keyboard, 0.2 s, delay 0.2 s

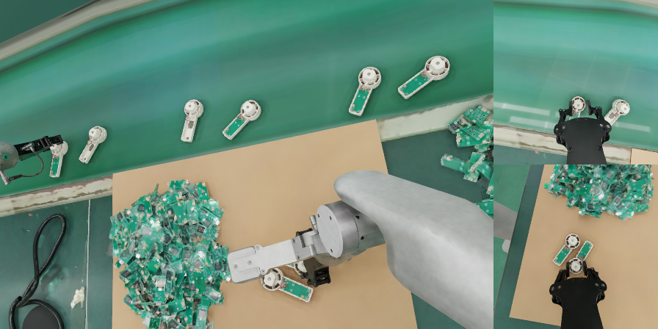R -152 674 20, -47 87 -15, -30 0 95, 32. L -764 664 305, -14 88 46, 96 0 30, 35. Camera 707, -34 90 27, 93 36 0

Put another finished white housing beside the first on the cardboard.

R> x32
